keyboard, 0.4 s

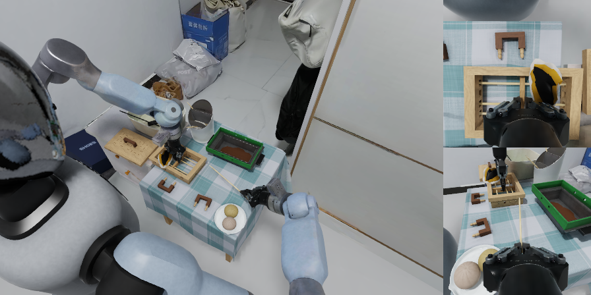R 74 937 527, -54 64 55, 71 0 70, 3. L -196 977 701, -1 100 0, -85 -1 53, 10. Camera 1001, 0 78 62, 100 0 0

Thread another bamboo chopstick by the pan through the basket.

R> a4 f19 s1 q7 x3 L> x10
